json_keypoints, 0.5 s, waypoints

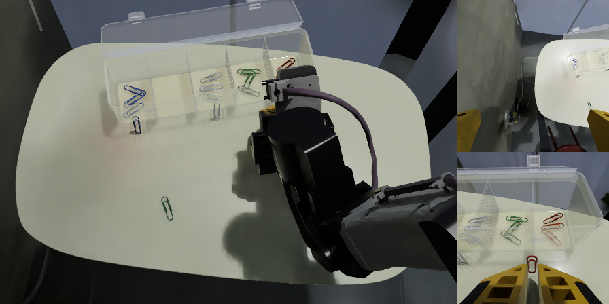R 334 -68 39, 84 15 -52, 19 -98 2, 7. L 268 277 319, 48 1 -88, 1 -100 0, 94. Camera 11 9 704, 37 -1 -93, 2 -100 2
{"right": {"points": [233.5, -86.6, 102.0, 331.6, -54.9, 39.0, 336.8, -81.5, 39.5]}, "left": {"points": [210.6, 275.6, 424.6, 268.9, 219.9, 319.0, 267.3, 333.8, 319.5]}}

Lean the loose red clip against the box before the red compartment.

{"right": {"points": [248.9, -103.8, 96.0, 344.9, -73.2, 29.8, 349.7, -96.7, 30.2]}, "left": {"points": [210.6, 275.5, 424.7, 269.0, 219.8, 319.2, 267.4, 333.8, 319.7]}}
